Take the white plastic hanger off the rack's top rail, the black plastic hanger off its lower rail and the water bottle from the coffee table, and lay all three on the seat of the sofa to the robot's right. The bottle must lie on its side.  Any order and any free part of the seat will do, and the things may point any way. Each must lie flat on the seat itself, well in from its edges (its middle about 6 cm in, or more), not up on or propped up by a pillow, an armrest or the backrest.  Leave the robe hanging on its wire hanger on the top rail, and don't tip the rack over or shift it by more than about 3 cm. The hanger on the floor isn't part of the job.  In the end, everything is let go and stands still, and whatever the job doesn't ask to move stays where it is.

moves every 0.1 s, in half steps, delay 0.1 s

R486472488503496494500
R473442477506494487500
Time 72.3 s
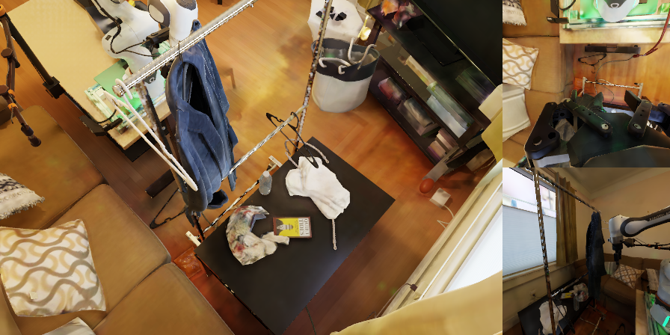C563 R429794499476596489565525572089e353715582

R454406462509490479500
R441378451513486474500
R431360439514484468500
R430352427518482465500
R436354412520480465500
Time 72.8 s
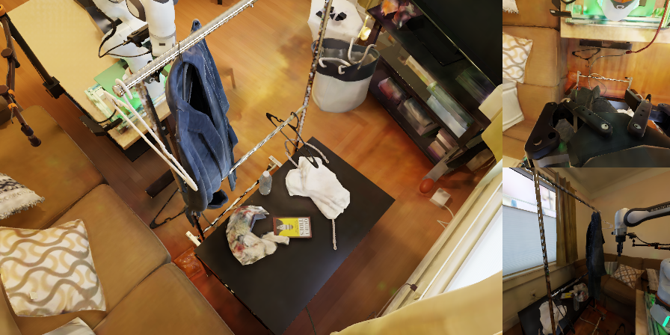C563 R421779490490599493563511577089e348717582

R444358399523478463500
R458366383523478463500
R470374369525476462500
R479380356523474463500
R485384345521472461500
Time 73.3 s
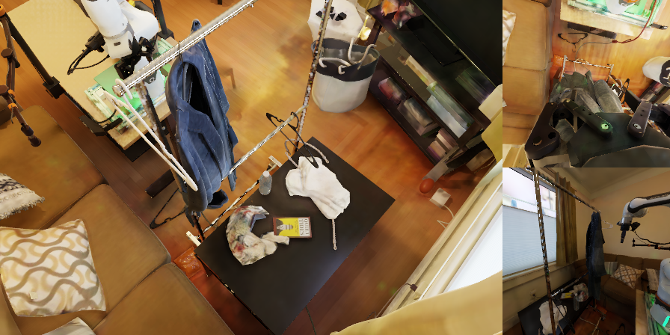C563 R409755471518598504554487583089e347715573

R485388343516472455500
R481390345510472452500
R475396358501474449500
R470400371493474450500
R469408389485476452500
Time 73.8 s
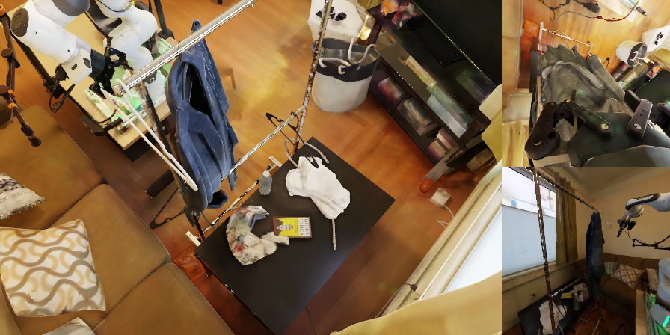C563 R404738447551584517532463587089e360709549

R469416401479478452500
R466428412474478455500
R462440416474478457500
R457454421474478457500
R456460425474478457500
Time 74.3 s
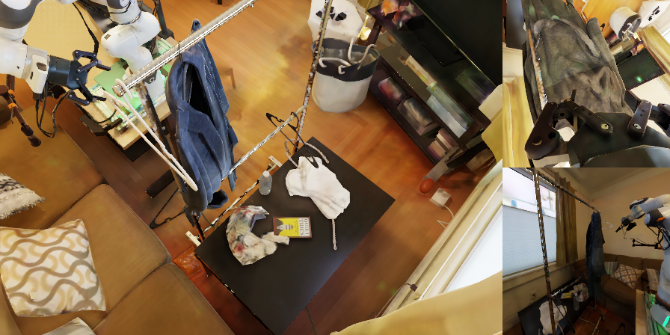C563 R399721432579560516507465593089e375711527

R458464431474476455500
R463462438474476453500
R472462445474474453500
R481462450474472455500
R496468454474474459500
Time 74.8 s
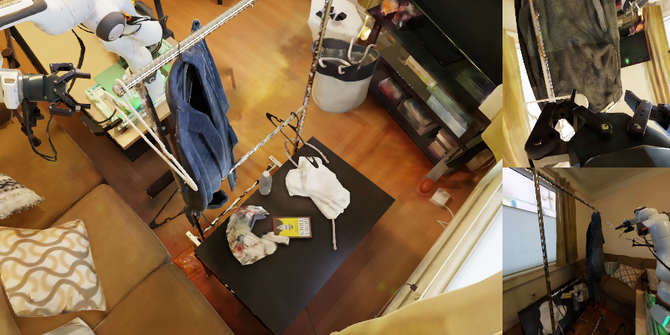C563 R393712420593531519487479597089e371721508

R509474458475474463500
R524478467478476469500
R534480471480478472500
R526488484486484484500
R513492494489490493500
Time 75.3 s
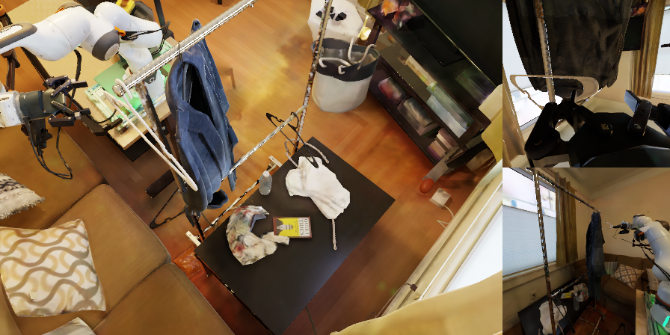C563 R396707412596508528472495596089e366730497

R500494500492496499500
R494490503492498501500
R492490503492498503500
R494492503492498501500
R496496501494498501500
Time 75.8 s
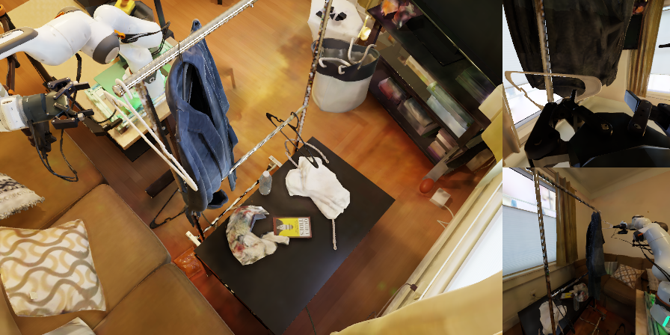C563 R397706412595507530470498595089e365733495

hold
R500504498
R500506500
hold
hold
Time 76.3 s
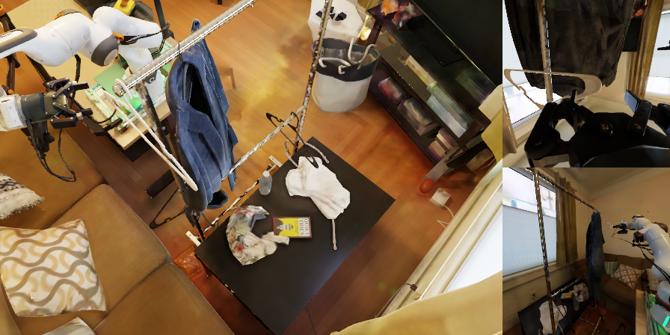C563 R397706411595508531469500595089e364734494

hold
R500496502
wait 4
R528498498
R554498493
R578500498
R591502500
R584502507
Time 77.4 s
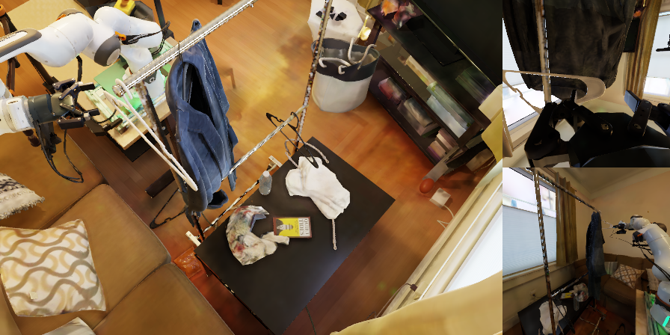C563 R403707411594509533467501594089e366733494

R568500513504506499500
R538498513504508497460
R515498508504508497460
R503500504504508497460
R498502498504508497460
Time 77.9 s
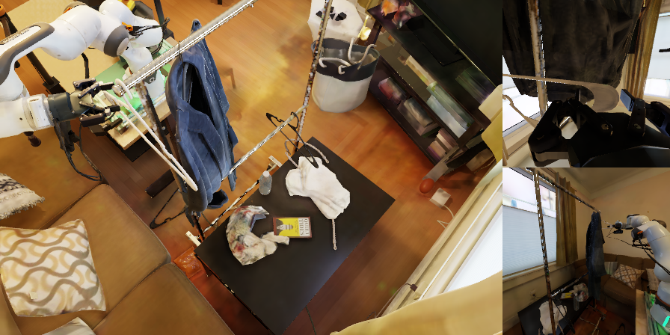C563 R414707413594510534466501594073e373728498

R502504498502506498460
R504504497502506500460
R506504499502506500460
R504502499502504500460
R502502500502502500462
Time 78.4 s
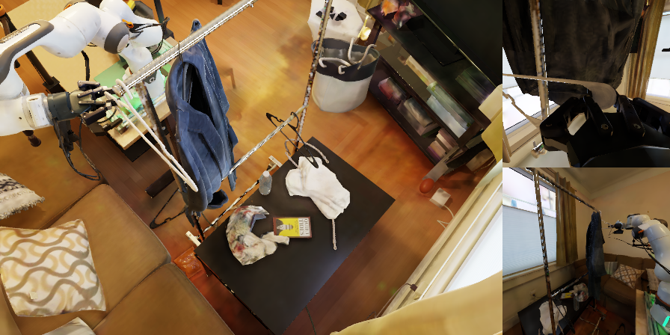C563 R413707413594509532468501595038e374727500

R500502498502500500462
R499502496502500500462
R499502496
R499502496
R499502496
hold
R498474498
R498448498502504500490
R496420501
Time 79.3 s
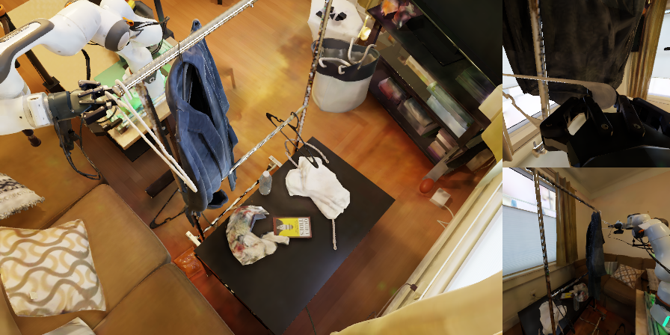C563 R414706413595508531469500595038e374726501

R495402505500504500490
R491420511
R488448516498504502490
R477474525498508502490
R472484532500510502490
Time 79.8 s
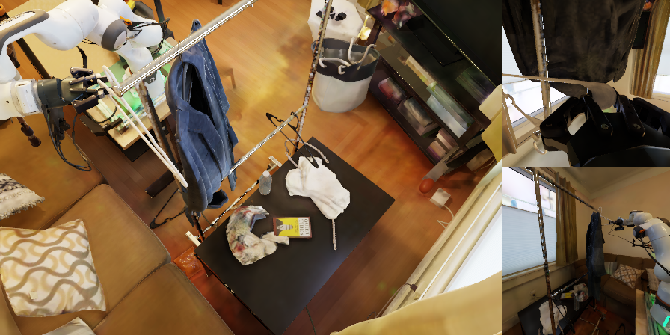C563 R412695414596508527473500596038e372725502

R467490539500512500490
R477488535498508498490
R482488535497508496490
R488490530497506496490
R490494528497506496490
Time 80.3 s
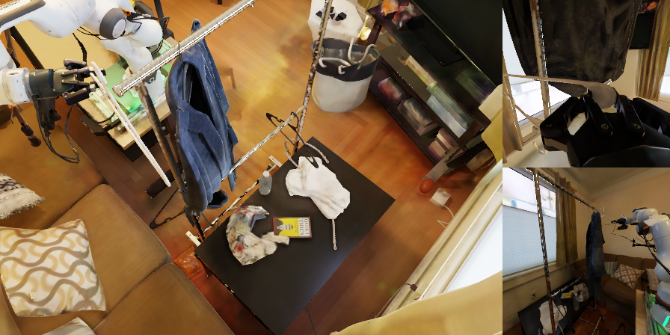C563 R407694418597510521479498598038e372720509

R489494526496506497490
R489494526496506497490
R489492526496506497490
R489492526496504497490
R493492521496504497490
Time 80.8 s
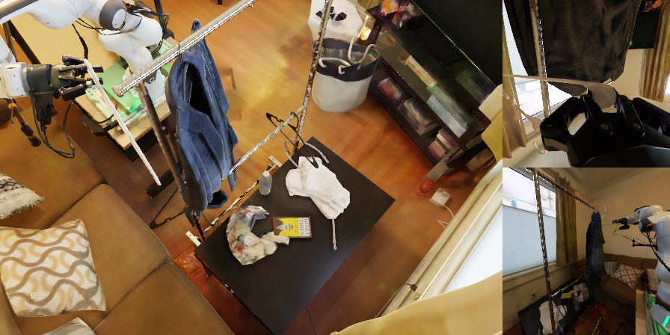C563 R405694420598509517483498599038e372716515

R496494517
R500494512
R504494512
R503496510
R503496508
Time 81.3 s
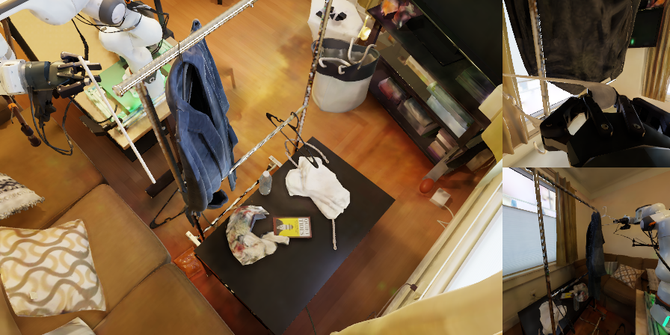C563 R403694422598508515485498599038e372715518

R503496508
R501496506
R501498504
hold
hold
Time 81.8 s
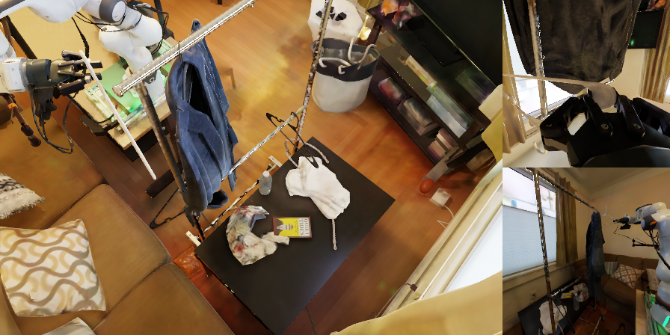C563 R404693423598508515484500599038e372714519

hold
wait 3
R487526494509508505490
R476552489515516510490
R464580487524526513490
R457596492528532514490
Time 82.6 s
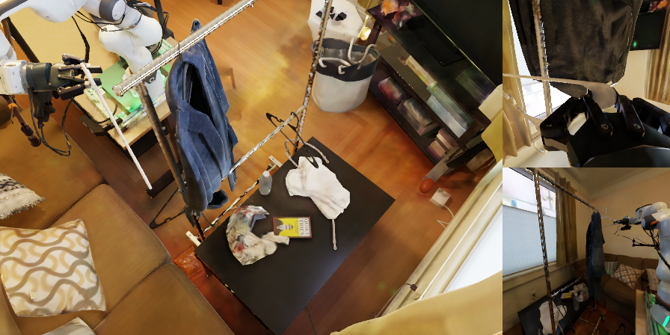C563 R402698421599512511490495599038e372713521

R451614496535536518490
R452626502537540517490
R453638508539542519490
R457644512543542518490
R460648517543544520490
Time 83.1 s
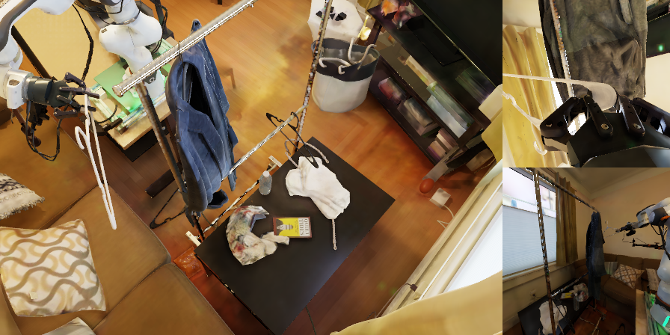C563 R391724417595529490517477596038e369709533

R464652519543544520490
R468656520543544520490
R471658522541546521490
R468660520541546523490
R460664519541548523490
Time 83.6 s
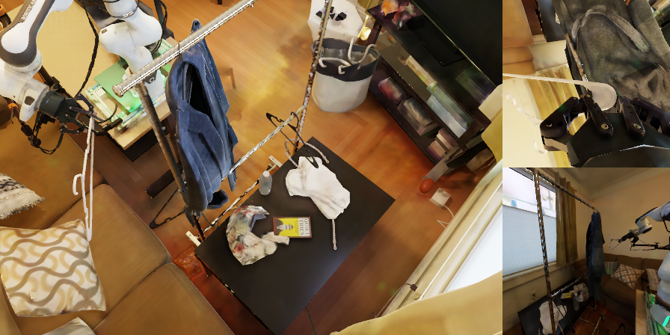C563 R382756417583550474548461579038e366707546

R458664520539546523490
R456664518539546523490
R456666518539546523490
R454666516537546523490
R450668515537546523490
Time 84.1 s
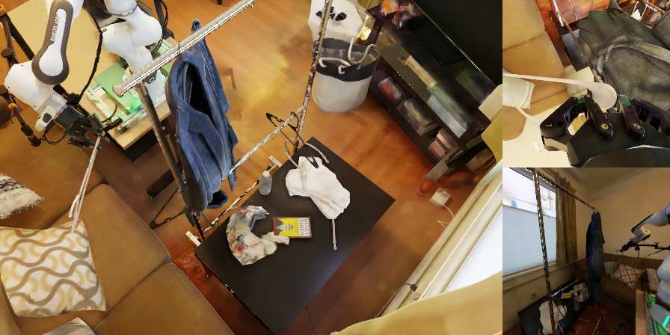C563 R374790420564570468573458553038e366707549

R445672511540546525490
R441676510540548527490
R439680508540548527490
R435682511540548527490
R433684511540548527490
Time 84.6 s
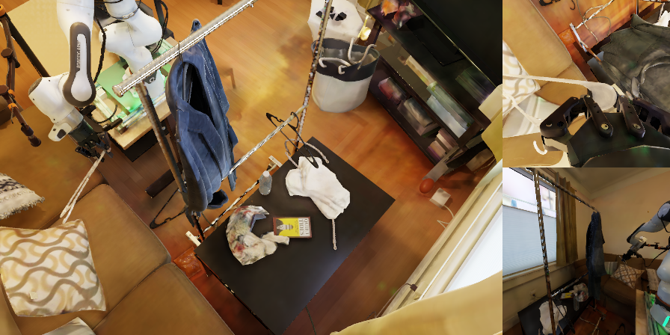C563 R365821423542586471590464524038e370708541

R427684512540548529490
R425684512540548529490
R423686512538548529490
R421686511538548531490
R418686509537550531490
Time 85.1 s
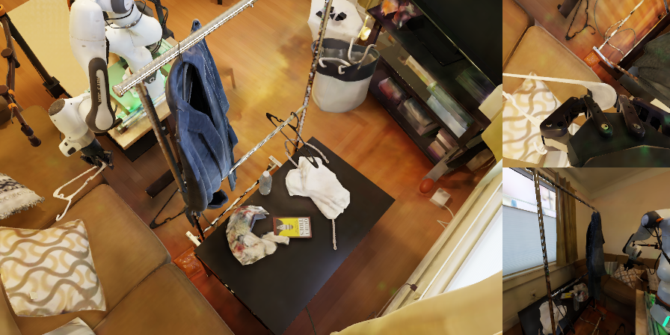C563 R353853429519597483598480494038e377714520

R418688505535550532490
R416692507533548532490
R416694509533548532490
R417696513530548530490
R417698515526546531490
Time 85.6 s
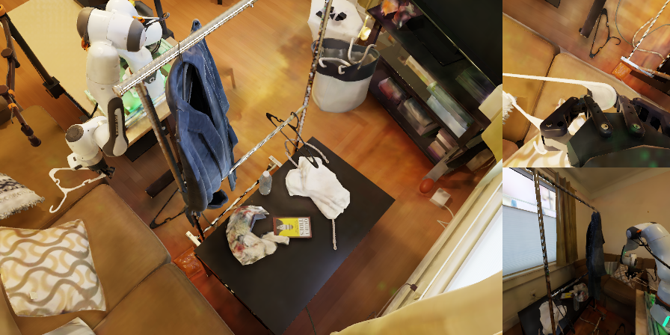C563 R340884435498600502595503468038e386732496

R420700517524546531490
R422704521522544529490
R426704522520542528490
R431704523518538526490
R444694520513534520490
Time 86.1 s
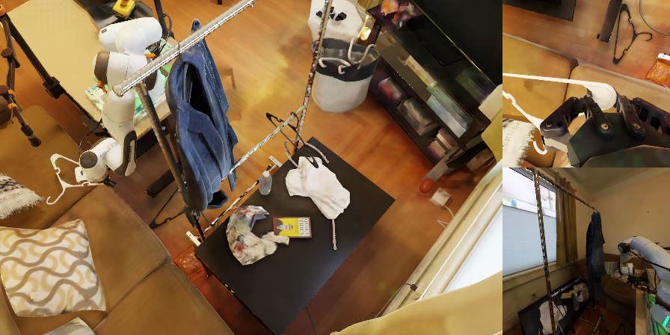C563 R328914441482597518583525451038e392761479

R456684516510528517490
R471658510505524509490
R480638505503518504490
R488612500502516500490
R494594497499514496490
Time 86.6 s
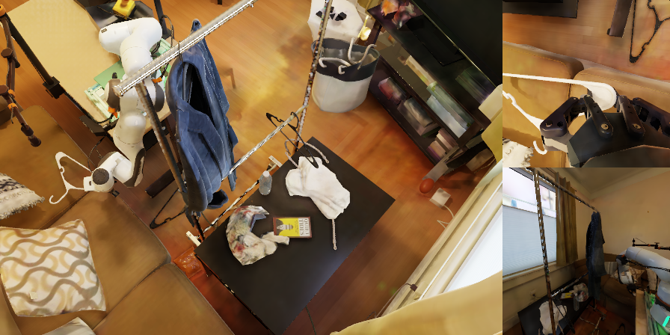C563 R322940444474593525576536446038e393787474

R496568499499514496490
R496550503499514496490
R497536506499514496490
R499528508501514496490
R500526512501514496490
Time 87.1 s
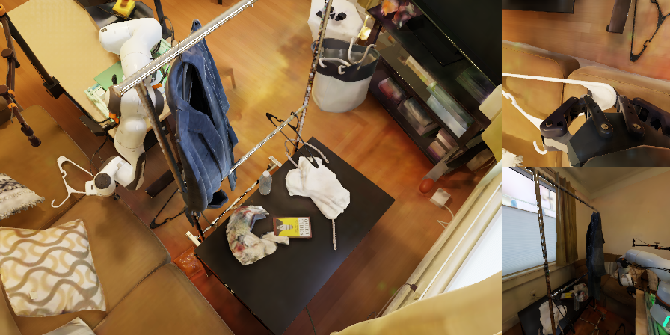C563 R321947442473593524576536446038e391795474

R500526514501514496490
R500524514501512496490
R499518510502510498490
R501510504
hold
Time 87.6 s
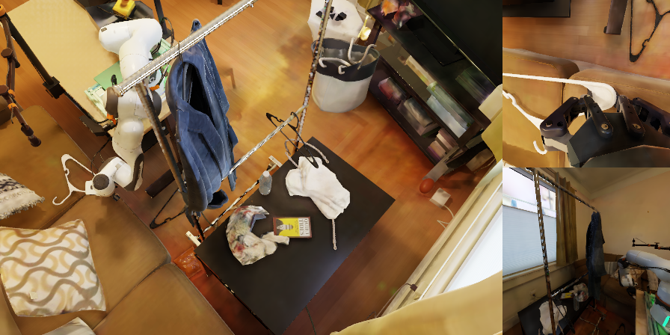C563 R321950443476594526573535441038e388797473

R504498497
R504496499
R502496502
R501496504
R501496504
R501496504
R501496504
R499496504
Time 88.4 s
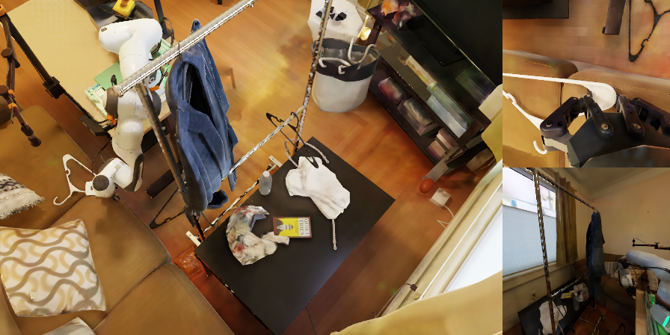C563 R321951443477594526573534441038e388797473

R499496504
R497496504
R497496504
R498496502
R498496500
R500496498
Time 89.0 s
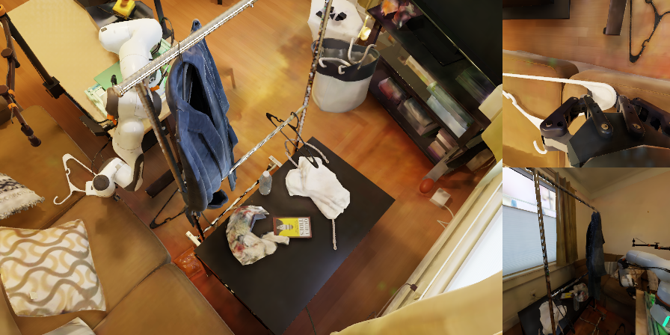C563 R321951444477594527573535441038e388797473

R500496498
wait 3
R502496500500500498523
R502496500500500498523
R502492500500500498523
R502492500500500498516
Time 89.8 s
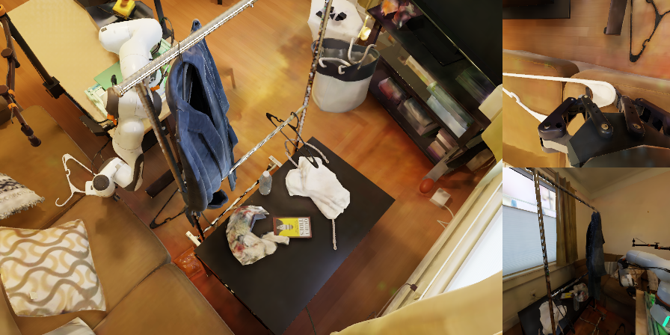C563 R321950443476593526573535441049e389797473

R503466496500500500508
R505440493
R523404493502490498505
R542378496503482496506
R572358510505466491513
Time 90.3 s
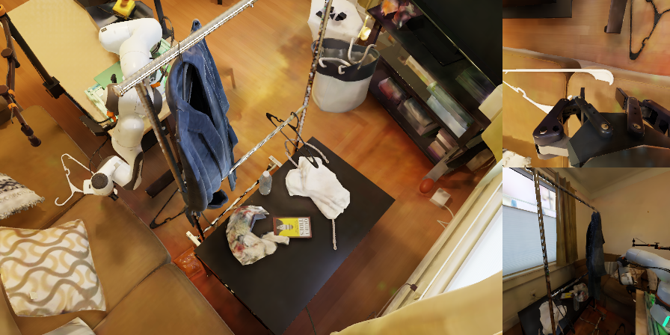C563 R321942441475593525573536441064e391790474

R594348522506454487509e553328535
R612350539506444487515
R622354550506436487508
R628366564506432487512
R631376571507430489505
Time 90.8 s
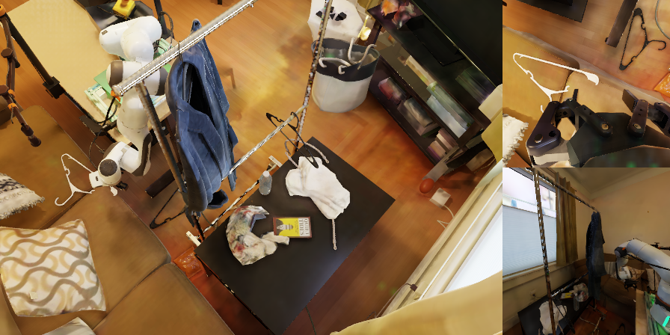C563 R338918444473594522588534466084e402765480

R630390579505430491505
R628398584503430492500
R625412592503430494500
R622422597503428496500
R619436605504428499500
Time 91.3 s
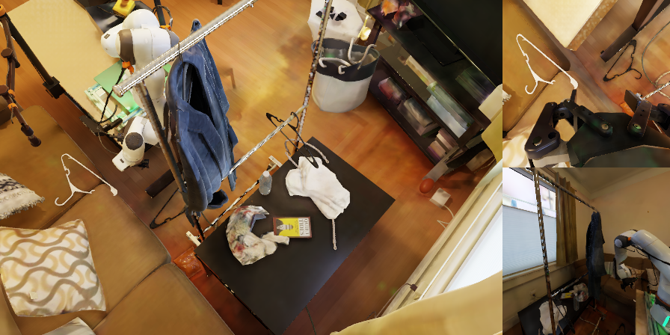C563 R363901458469594514595530506089e415743498

R616446610504428501500
R614458614506430503500
R612466614507430505500
R614476610507430505500
R617482605507432507500
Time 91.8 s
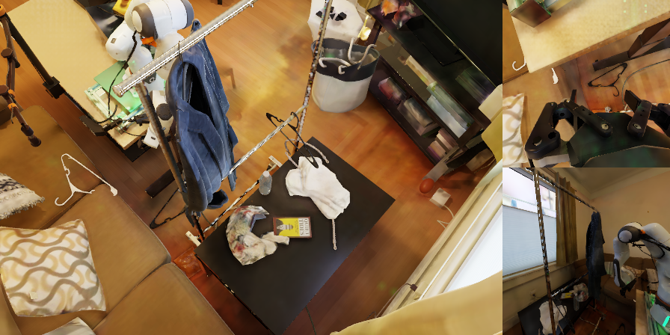C563 R385895482463593505582531548089e427733521

R626492596507434507500
R635498589507436509500
R646504583512440511500
R658508576512442515500e516506619
R670508564512442517500
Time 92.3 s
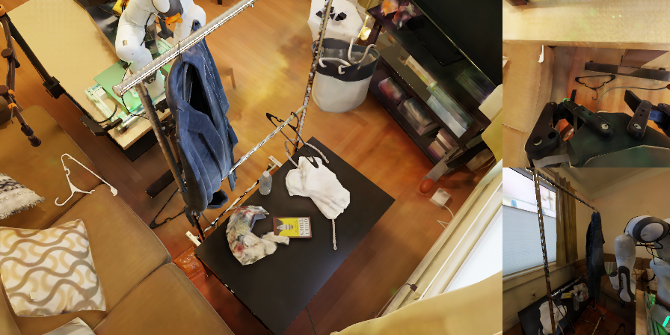C563 R408894503456590494552530580089e435731548

R679508557513444518500
R683504552511446521500
R686504550509446523500
R686502546505446526500
R687504543503446526500
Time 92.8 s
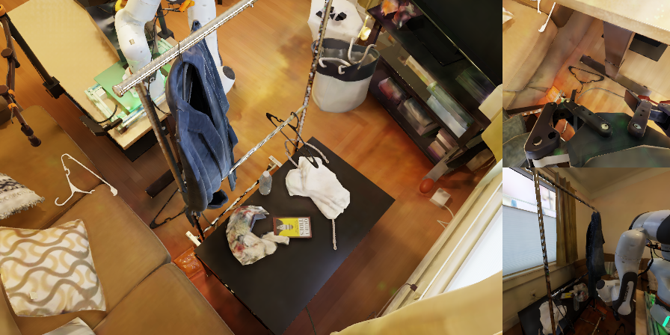C563 R438893518450585486516525595089e435732565

R687504541502446528500
R689504543500444530500
R691504543500442530500
R693504543500440532500e565606530
R694504545500440532500e568618523
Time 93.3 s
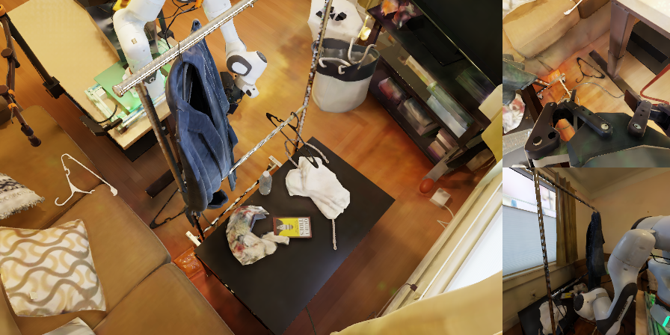C563 R469889529445577469480523595089e440740574

R694504547501440534500
R694508545503440534500
R693512543503440534500
R686520535503440534500
R678528533502440532500
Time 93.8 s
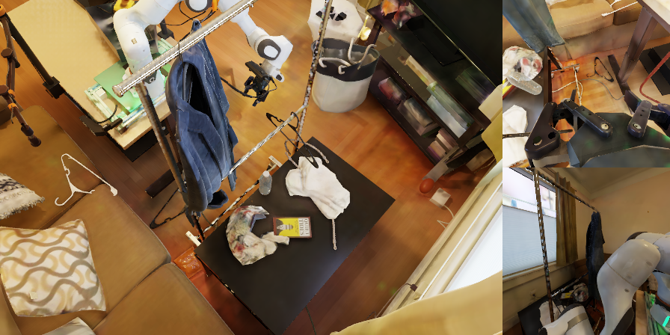C563 R500884539447567448442516580089e448757579

R658540519502446530500
R641550511502450528500
R614560495503456526500
R595568483503462524500
R565560485504474518500
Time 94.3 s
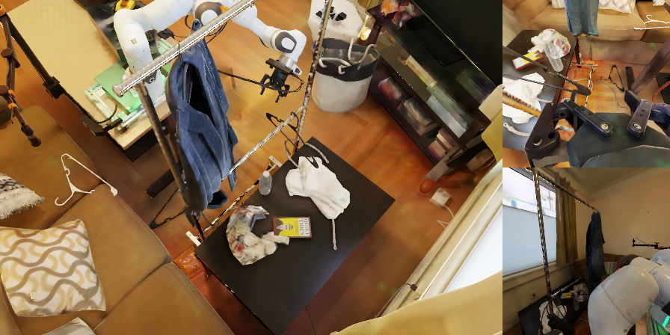C563 R524886542457559432418506557089e453779580

R543548492506484511500
R528534500505492505500
R521522505504494503500
R515516506504496503500
R511516507504496503500
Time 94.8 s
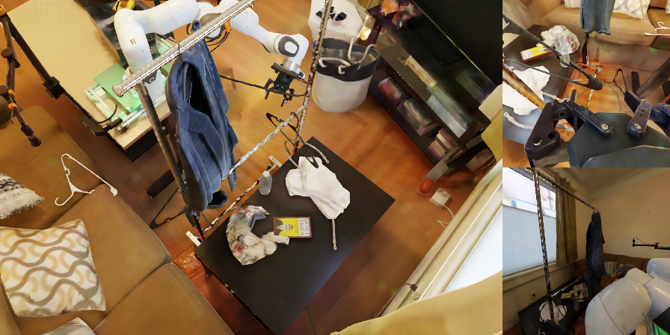C563 R529890539459557428414502551089e455790578

R513516506504496501500
R515512508
R517502510
R515494510
R511490509
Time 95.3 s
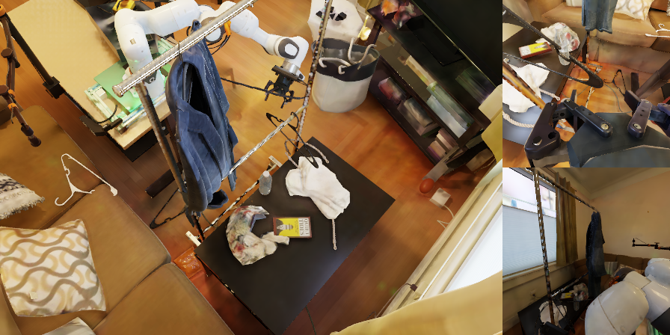C563 R529894539459557428413500549089e455794577

R505492505
hold
R496500499
R496500499
R496500499
R496500499
R496500499
R496500499
R496500501
hold
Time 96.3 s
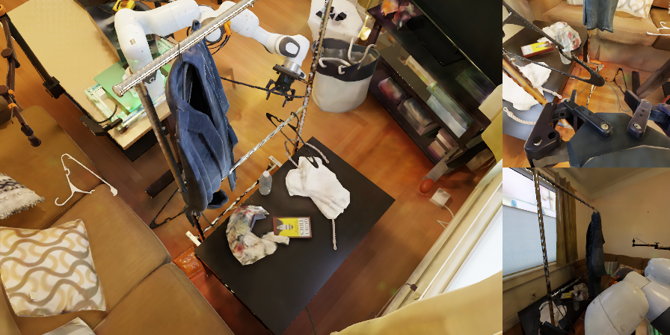C563 R531893540460558429413500549089e455794577

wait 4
R487510478
R474522453
R475522453
R470528441
R469530436
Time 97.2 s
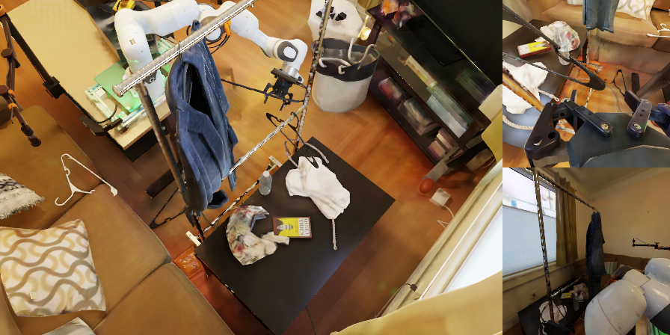C563 R527896536459557429413498549089e455792576

R469532438
R472532441
R481520460499502496460
R493508477499502496460
R501498490499502494460
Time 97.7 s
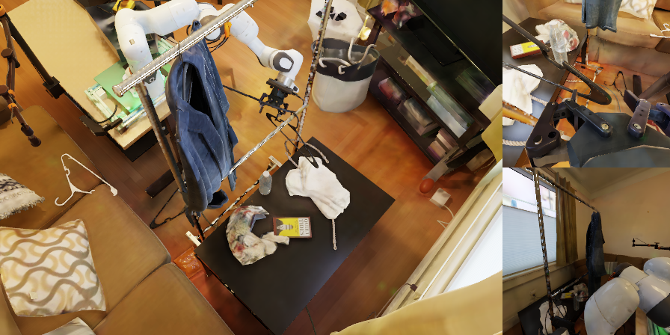C563 R521902526458557429413497549082e456789575

R507494495499500494460
R508494497499500494460
R505496495499500494460
R503498496497500496460
R501498496497500496461
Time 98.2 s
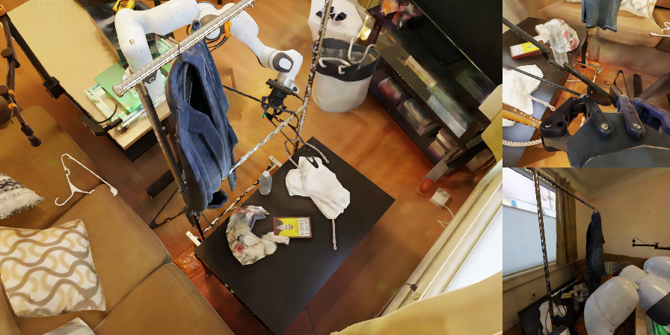C563 R522902526459558429413498549039e456788574

R501498496498500498462
R502498498498500498462
R502498500500500500462
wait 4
R502476498
R502450498
R502426498
